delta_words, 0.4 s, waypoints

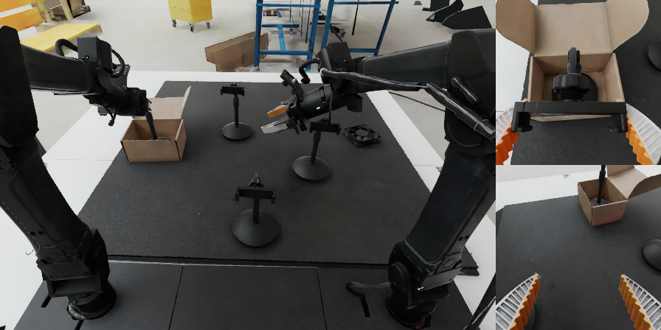R 54 339 563, -83 51 21, 25 2 97, 70. L -314 361 665, 3 66 75, 100 0 -3, 73. Camera 561, 0 65 76, 100 0 0

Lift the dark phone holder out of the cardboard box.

R right 0 close 1 L up 45 away 2 tipaway 2 close 16
